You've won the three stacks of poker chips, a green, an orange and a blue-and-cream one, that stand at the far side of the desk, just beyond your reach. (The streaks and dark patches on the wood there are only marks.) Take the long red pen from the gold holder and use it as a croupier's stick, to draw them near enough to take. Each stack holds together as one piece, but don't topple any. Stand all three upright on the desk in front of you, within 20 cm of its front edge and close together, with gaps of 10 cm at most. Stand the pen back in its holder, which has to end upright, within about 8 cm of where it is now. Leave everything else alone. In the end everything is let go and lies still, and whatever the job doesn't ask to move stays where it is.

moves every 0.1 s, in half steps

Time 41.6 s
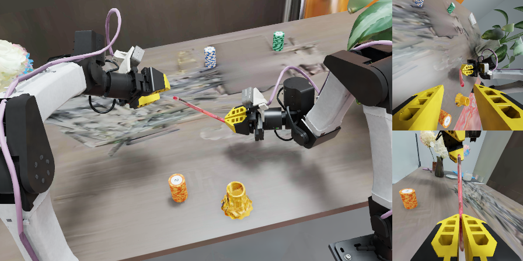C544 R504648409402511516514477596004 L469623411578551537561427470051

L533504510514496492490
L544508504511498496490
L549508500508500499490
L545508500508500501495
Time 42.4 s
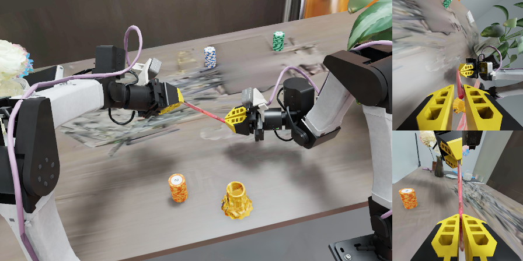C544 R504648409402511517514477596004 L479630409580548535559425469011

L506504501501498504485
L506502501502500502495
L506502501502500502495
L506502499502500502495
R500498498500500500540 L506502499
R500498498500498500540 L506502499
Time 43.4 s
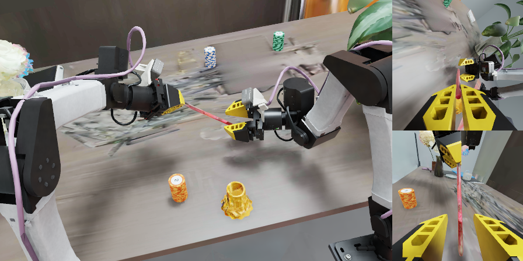C544 R504648409402511517514477596045 L480630409579549536560426469006

L498498502
hold
R499500496500498500500
R499500494500496500500
R514504488496494497500 L490488498502498500495
R527508482490492496500 L483478495504496499495
R556514492475504492500 L461456481508490499495
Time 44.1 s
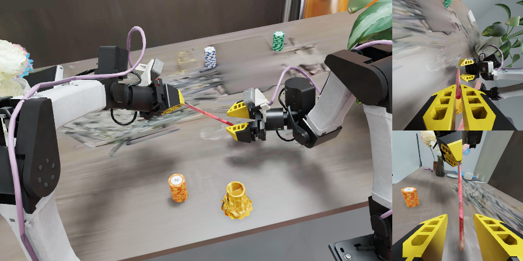C544 R506649409402513515513480597045 L479630409579549536560426469006

R579514500464514488500 L438434469512482500495
R570518520449530481500 L428428459509470506495
R550526537438542473500 L431438453500464512495
R530532538429550467500 L467480444482458523495
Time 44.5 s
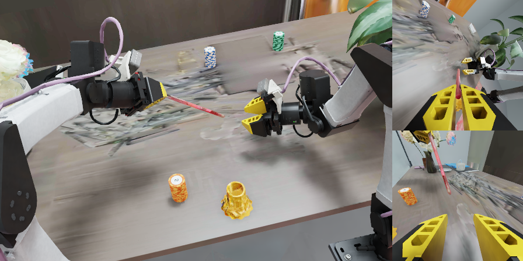C544 R516650415407525527527498596045 L470618403572548550566430472006

R522528538425554463500 L495518436462454532495
R526514525430554461500 L529542418454452545495
R532504512434554458500 L548544399452454555495
R546496492439552457500 L538512387469454562495
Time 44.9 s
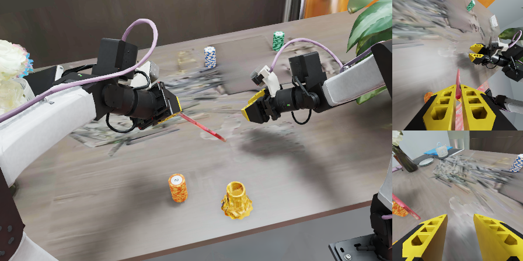C544 R518648421421549538551517584045 L480622389552571548582443495006

R555492475441552455500 L520478384489456565495
R567486455443550454500 L501448380508460560495
R577480440446550450500 L490432381521466556495
R586466426454548449505 L491432391525478545495
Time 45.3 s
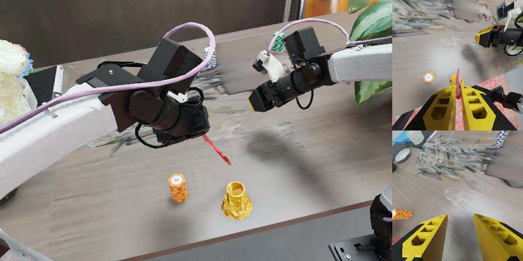C544 R525641418443571540572521566046 L491614367529579554594466499006

R592456415460546450505 L496436404526490535495
R584444417471538458500 L508476428518500527495
R574436426480532466500 L524510443508510524495
R542438455495518483500 L520530469499508520495
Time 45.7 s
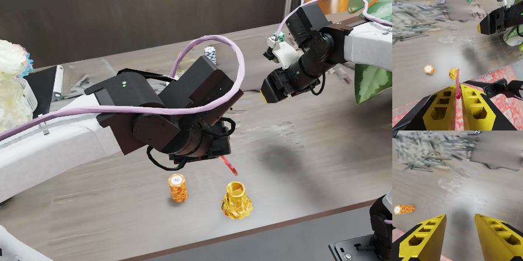C544 R535629410463583541585513551049 L498610354526577558596475490006

R514440478507508495500 L517540485495506519495
R504464489506504501500 L505530495495502515495
R499478494 L497518495498500512495
R501488494 L492508497501500508495
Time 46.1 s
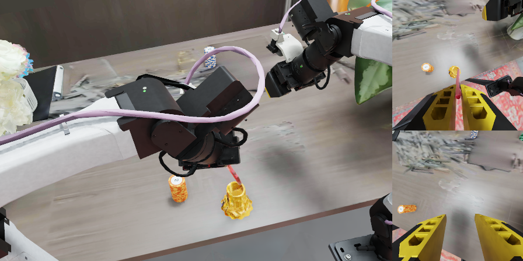C544 R536625409464583543586511550049 L500614353524579556597479489006

R503488494 L492508497501500508495
R501488494 L490508498501500508495
R501488494 L490508498501498508495
R501488496 L490506498501498508495
R500490498 L492506501499498508495
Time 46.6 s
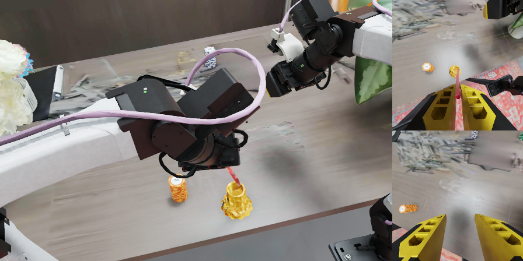C544 R536624408464582544586512550049 L500614352522580556597481488006

R500494500 L494506501499498506495
L495502503
L497496504
L500494502
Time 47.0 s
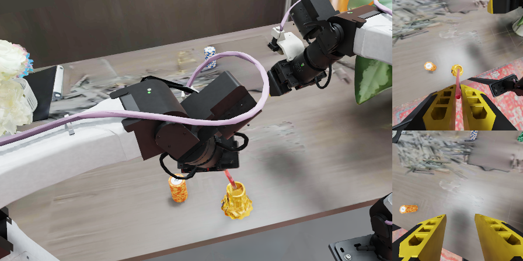C544 R536623408464582544586512549049 L499615352520581556598484489006

L502494502
L502494502
L502494502
L502494502
L502496500
hold
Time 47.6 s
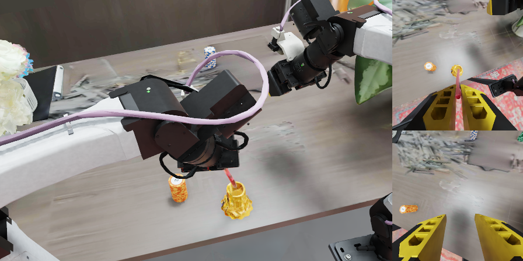C544 R536623408464582544586512549049 L499615352520580556598483489006

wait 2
L506506501500500502495
L511514504497500504495
L519526507494500509495
L522538512494500513495
L524548512493500515495
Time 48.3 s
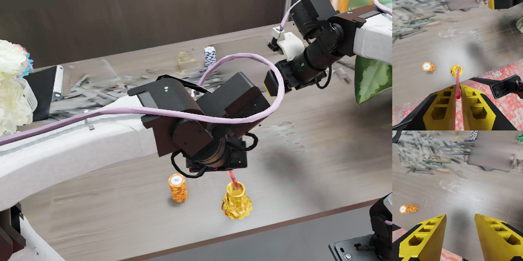C544 R536623408464582544586512549049 L503619354516582554599487489006

L523554510491500517495
L523554510491500517495
L522550512493500515495
L517546509494500513495
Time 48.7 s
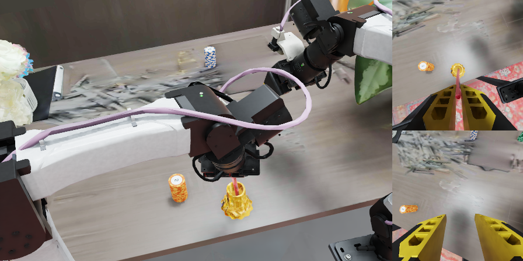C544 R536623408464582544586512549049 L506627355509586551599496490006

L515540507494500511495
L513530506494500509495
L511526506497500508495
L504524503497500506495
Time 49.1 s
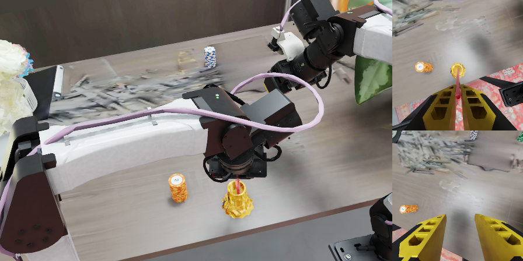C544 R536623408464582544586512549049 L509630356506586550599499490006

L498524500495500505495
L498524498495500505540
L498522498495500505540
L498522498495500505527
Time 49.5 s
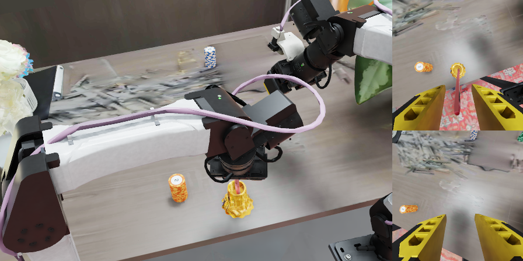C544 R536623408464582544586512549049 L509631357506587550599500490044

L498518498
L496514497
L496510497
L496508497
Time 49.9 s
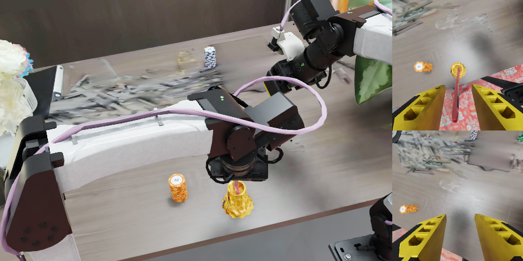C544 R536623408464582544586512549049 L509632357505587549599500490044

L496508497
L499492496500502498500
L501474494503502492500
L506436489509506481500
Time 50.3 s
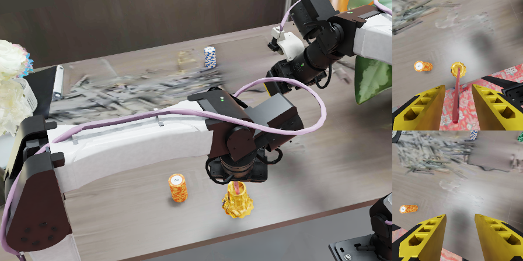C544 R536623408464582544586512549049 L509632356505587549599500490044

L509396481514510468500
L514382492517516462500
L517382505519522461500
L514428547517526473506
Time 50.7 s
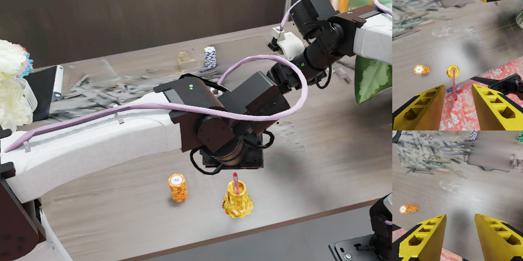C544 R536623408464582544586512549049 L509619356520582553598486484046

L506468584517528485506
L474500623517524493509
L456514636521524498507
R502502498498500498500 L439512638522522500509
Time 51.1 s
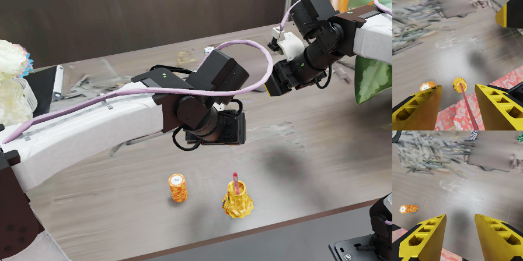C544 R536623408464582544586512549049 L500624376522581555597486481057

R504502499 L430504636527522499506
R500508486495500491500 L419498626530522501509
R496512475493498484500 L408502620534522504506
R475516445490490474500 L396500608533520506509
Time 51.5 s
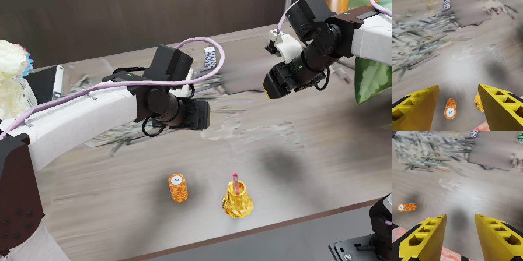C544 R534624405466584543586508551049 L480631395520578559597491479068

R457516421490482466500 L387496600535518508506
R443516397491474458500 L384494583533514510508
R441516384494468454500 L385496567529510511505
R450512378500466451500 L415496542521506508500
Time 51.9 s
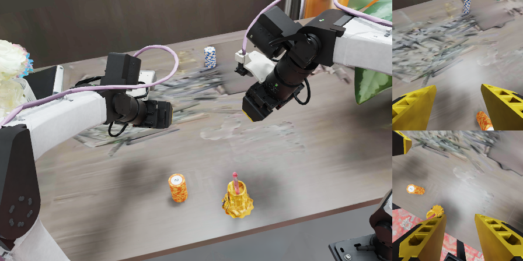C544 R520623388472589536573495569049 L456637406514575565598498481076

R461508373507464450500 L443492525515502505500
R472498371515460452500 L480486513512502500500
R478492370520456455500 L499482508509504497500
R485488378523456461500 L509476508511504498500
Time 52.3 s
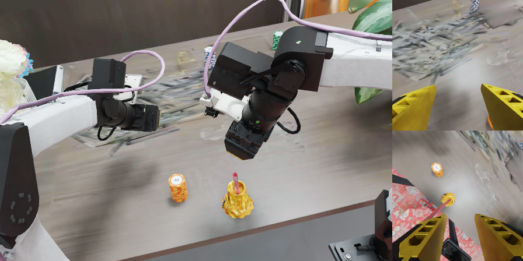C544 R509621363477591535546478586049 L450639407512575565598500483076

R488486384524458468500 L508474510511504498500
R491490413518468479500 L508474510511504498500
R491496437510478488500 L508474510511504498500
R500502476505492493500 L508474510511504498500
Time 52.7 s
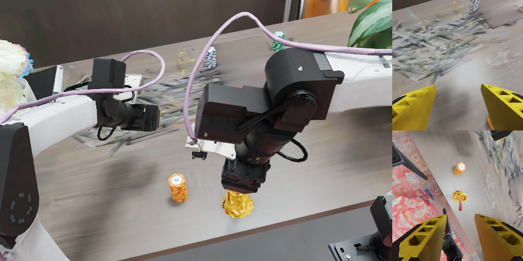C544 R505619345474590536524470592049 L450639407512575565598500482076

R506506499505500493500 L507474509511504498500
R509506508503504492500 L507476507508504499500
R509506508503504492500 L505480505506502499500
R509506508503504492500 L504484503
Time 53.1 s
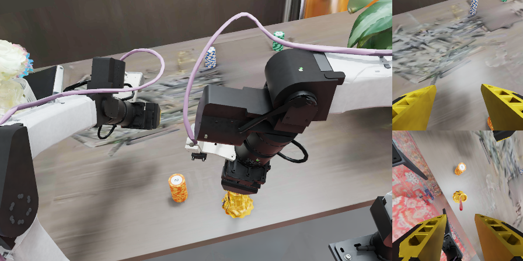C544 R505618345474590536524469592049 L451638408513573567598500481076

R509506508503504492500 L502486502
R507506507503502492500 L502490502
R505504505 L502494502
R503502505 L502496502
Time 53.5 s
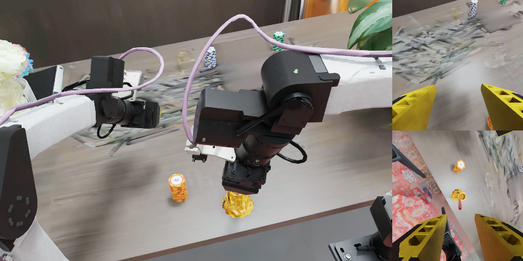C544 R506619346478590538524468592049 L451637408513572568598500481076

L500496502
L500496502
L500496502
hold
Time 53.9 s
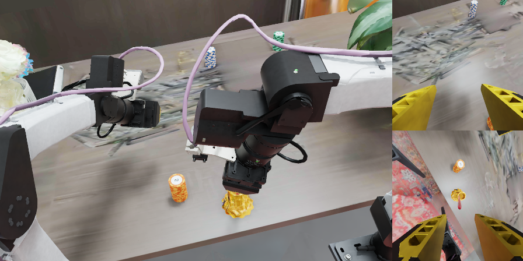C544 R506619346478590538524467591049 L451636408513572568598500481076

hold
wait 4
R487512504499500504500
R476522510499498506500
R474546520499500506494
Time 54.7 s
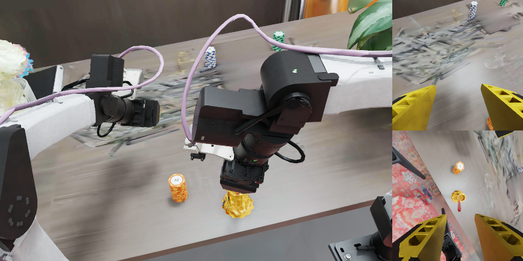C544 R504620347476589538525467591048 L451636409513572568598500481076

R479570525500500502494
R492578523498498500489
R499572518498498500493
R504554511498498500500
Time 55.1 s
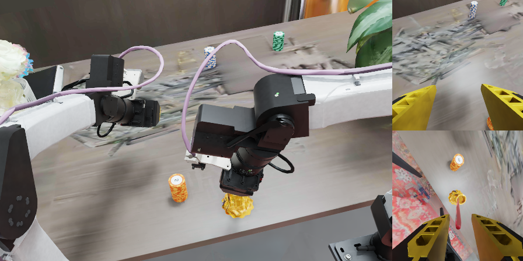C544 R505632351481590539525466591038 L451636409513572568598500481076

R509540506496498499500
R508522499496498499463
R511514498496498499463
R507506493496498501485
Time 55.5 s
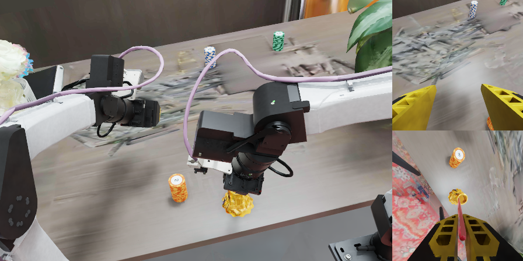C544 R506635352482590539525466591007 L451636408513572568598500481076

R509506495496498501494
R513494494497498506494
R518482491498498510494
R526462488499496520494
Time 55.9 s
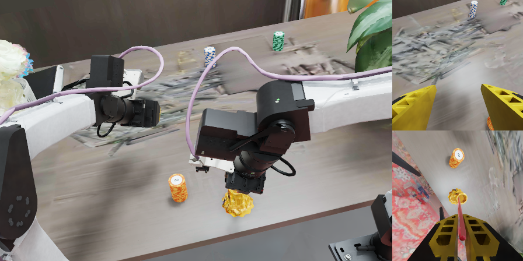C544 R507633352480590539526466591007 L451636408513572568598500481076

R533448487499496526494
R541436489500496533494
R541432487500496535494
R539424487501496543494
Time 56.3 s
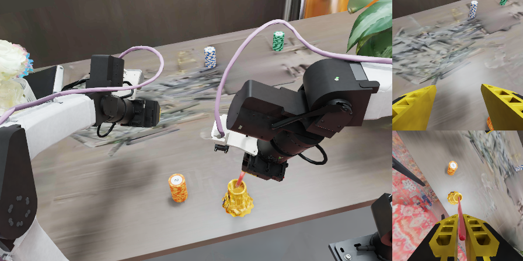C544 R513621352464584541532470590007 L451636408513572568598500481076

R535418488500496549494
R501428506499500555494
R465438526496506558494
R430466575497518554494
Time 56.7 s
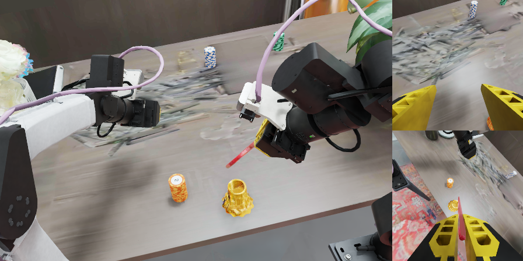C544 R515609355445571543542479588007 L451636408513572568598500481076

R412484610497524552494
R421496640502530547494
R435496653506530546494
R464494660510528544494
